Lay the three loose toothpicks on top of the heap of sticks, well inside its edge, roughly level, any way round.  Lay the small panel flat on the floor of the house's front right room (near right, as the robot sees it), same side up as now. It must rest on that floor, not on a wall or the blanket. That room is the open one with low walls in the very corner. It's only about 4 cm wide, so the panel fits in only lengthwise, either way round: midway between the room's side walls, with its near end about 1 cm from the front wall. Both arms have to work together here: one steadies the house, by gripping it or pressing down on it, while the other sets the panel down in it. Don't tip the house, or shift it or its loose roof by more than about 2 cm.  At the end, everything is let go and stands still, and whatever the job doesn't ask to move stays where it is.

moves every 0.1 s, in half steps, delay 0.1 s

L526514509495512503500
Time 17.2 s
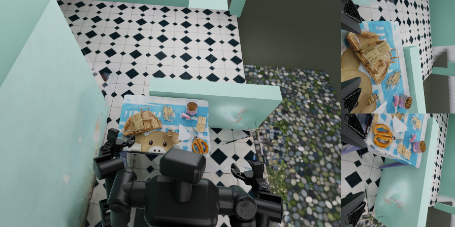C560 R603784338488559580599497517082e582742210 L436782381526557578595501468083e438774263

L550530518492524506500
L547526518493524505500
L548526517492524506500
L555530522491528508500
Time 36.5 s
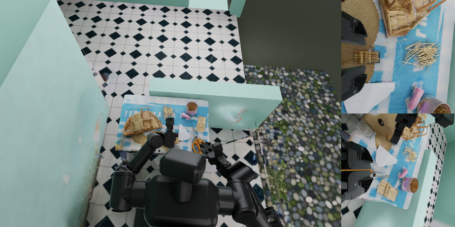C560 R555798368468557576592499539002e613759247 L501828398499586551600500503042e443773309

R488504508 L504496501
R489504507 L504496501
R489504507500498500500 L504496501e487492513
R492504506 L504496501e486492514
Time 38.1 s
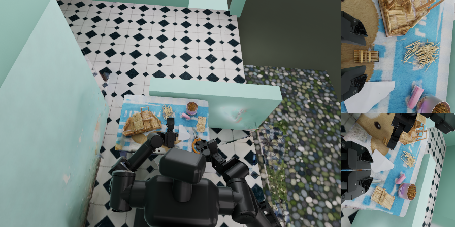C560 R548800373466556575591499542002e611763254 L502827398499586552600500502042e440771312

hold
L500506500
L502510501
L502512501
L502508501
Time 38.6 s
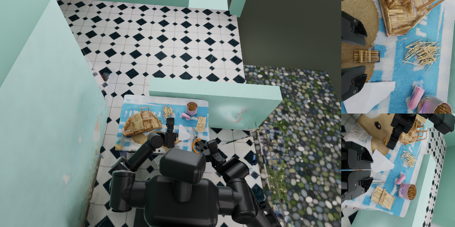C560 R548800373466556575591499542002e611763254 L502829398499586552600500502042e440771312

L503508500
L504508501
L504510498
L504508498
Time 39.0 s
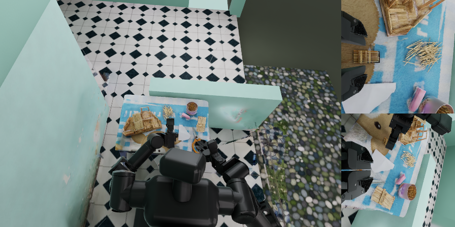C560 R548800373466556575591499542002e611763254 L502830398499586552600500502042e440771312

L504510498
L505512497e495496506
L505514497e495496506
L503508500
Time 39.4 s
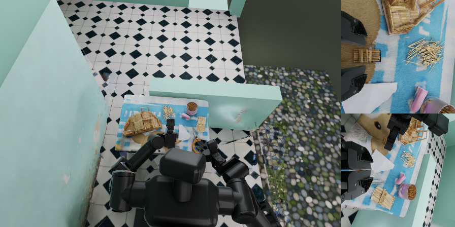C560 R548800373466556575591499542002e611763254 L502832398499586552600500503042e440771312

L502508501
L502508501
L500510500
L503508500
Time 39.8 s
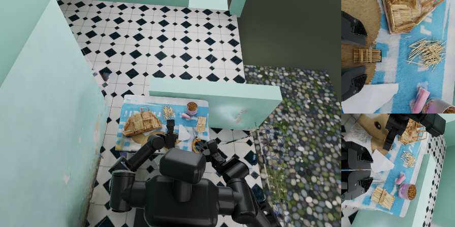C560 R548800373466556575591499542002e611763254 L502834398499586552600500502042e439771312

L501508498
L503508500
L504508498
L503508497
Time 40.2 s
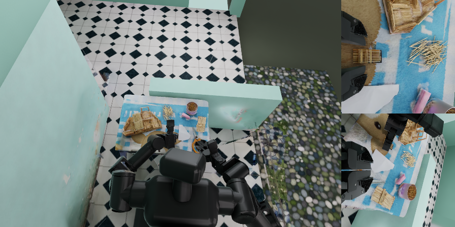C560 R548800373466556575591499542002e611763254 L502835398499586552600500502042e439771312

L504508498e495496506
L503510497e495496506
L500500500500500500500
L500500500
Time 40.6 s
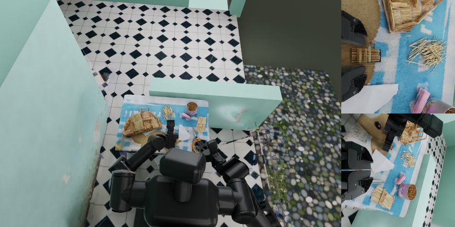C560 R548800373466556575591499542002e611763254 L502836399499585552600499503043e439771313

hold
hold
L500502500500500500479
L500502500500500500479
L501502498500500500483
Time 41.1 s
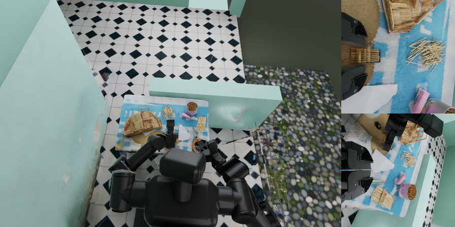C560 R548800373466556575591499542002e611763254 L502835399499585553600500503035e439770313

L502506494498502499492
L502506494498502499494
L502506494497502500494
L502506494499500502494
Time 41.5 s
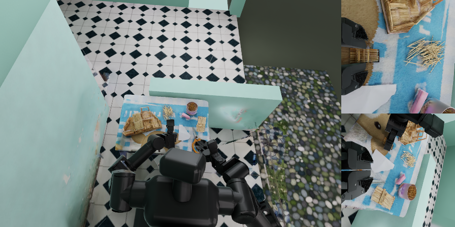C560 R548800373466556575591499542002e611763254 L502835400499585553600499503029e439770313

L502504494500500500504
L501506493
L501506493
L501506493
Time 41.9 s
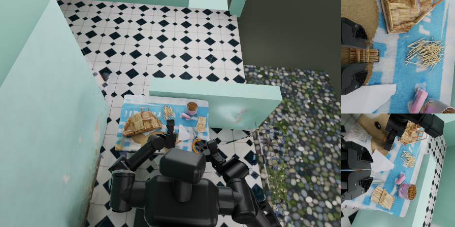C560 R548800373466556575591499542002e611763254 L502835400499585553600499503029e439770313

L501506493
L501506493
L501506493
L501504496
R491504508 L501498496
R481506513500498500500 L501490496
R474506515500496500500 L501484496
R474506515 L499480502
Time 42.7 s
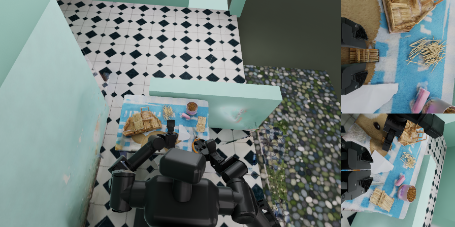C560 R546801374465556575590499543002e610764256 L503835398499585552600500502029e439770313

R474506515502496501500 L499478504
R474508515 L499478504
R474508515500496500500 L499476507
R474506515 L499476507
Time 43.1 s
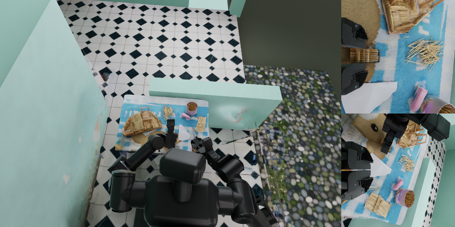C560 R541802377463556574589499545002e608766261 L503832398499585552600500502029e438770313

R476506516500496500500 L495478512500498500500
R474506515 L491480514498498499500
R474506515502498501500 L492480516498496499500
R474506515502496501500 L490480515
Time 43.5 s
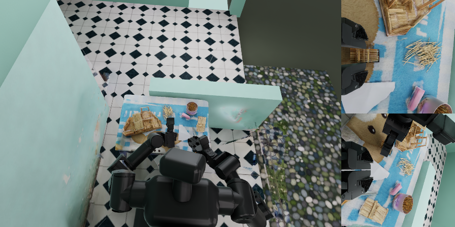C560 R536804380461556573588499547002e606769266 L502829399499586551600500503029e438770314

R474508515 L493480515498496499500
R473506517500496500500 L493480515
R473508514 L493480518498496499500
R476506514500498503500 L493482515
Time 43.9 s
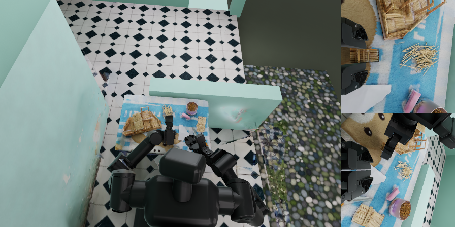C560 R531805383459556573587499549002e603770270 L500826400498587549600500505029e438769316

R476506514500496503500 L492484516497496497500
R476508516 L489488517e495488519
R476506516 L489488519497496497500e493486520
R473506514500496500500 L487490518497496500500
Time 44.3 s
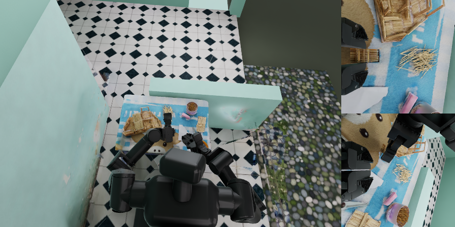C560 R526807386458555572586500551002e601772274 L498825402498588547600499508029e438768318

R474506515 L487492518497496500500
R474508515500496500500 L489492517496496499500
R473508514 L487490518497494497500
R476506516502496501500 L490488518
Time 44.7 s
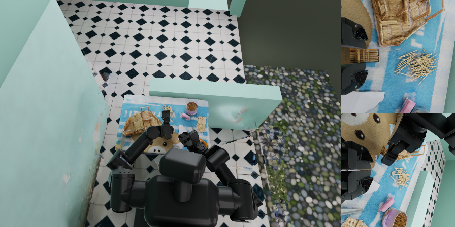C560 R521808389456555571585499553002e598773278 L495825404496590543599499510029e437766321

R474506515 L492490516498496499500
R477508515 L489490517496496499500
R473506514500496500500 L489490519496494499500e495484522
R474506515 L491490521e493484520
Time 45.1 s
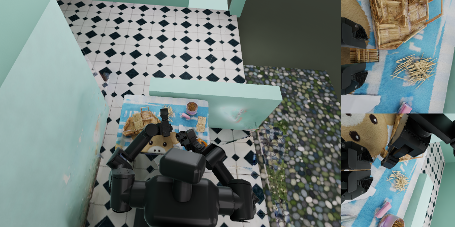C560 R516810392454555570583500555002e595774282 L493824406496591540599499513029e437765323

R475506518502496501500 L487492518497496500500
R472506515 L487494515
R476506516500496500500 L489492517497496497500
R476506514 L492490516497496497500
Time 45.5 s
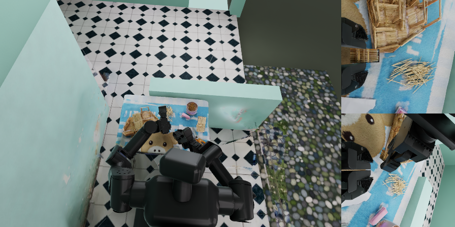C560 R511811395452554569582499557002e592774286 L490824408495592538599499516029e437763326

R477506515502498501500 L487490518497496500500
R473506514502496501500 L490490518498496499500
R473508514 L490490518497496497500
R473506517500496500500 L492492516497496497500e493482520
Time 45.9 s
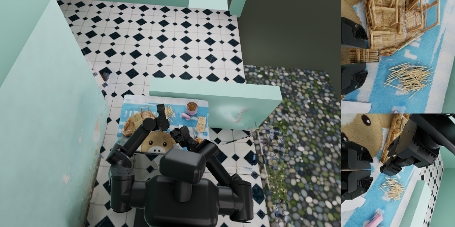C560 R506813398451554568581499559002e589774289 L488824410495594535598499518029e437761328

R473506514 L490490518497494497500e492480522
R476506516502498501500 L487492518
R474506515502496501500 L487492518497496500500
R476508514e497492529 L490494515497496500500
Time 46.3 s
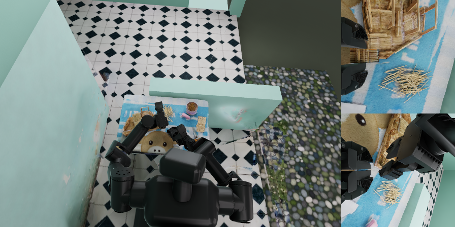C560 R501814401449554567579499561002e586774294 L485823413495595532598498521029e436758331

R476506516500498500500e497490531 L492492516496496499500
R479510516500496500500 L493490515
R477510515 L490488518498496499500
R474510515 L490492518497496497500e495480519
